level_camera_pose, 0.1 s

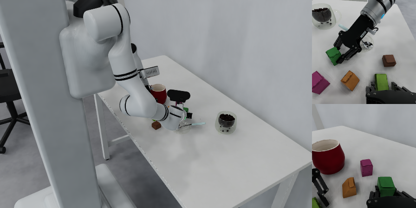R 137 763 1048, 23 56 80, 96 -1 -27, 31. L -18 761 1054, 31 82 -48, -83 -1 -55, 45. Camera 780, 0 56 83, 100 0 0
R534691512523556580596499473031 L495690514531582452417499445045

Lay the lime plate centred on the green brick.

R534691512523556580596499473019 L496690513532582452417500444018
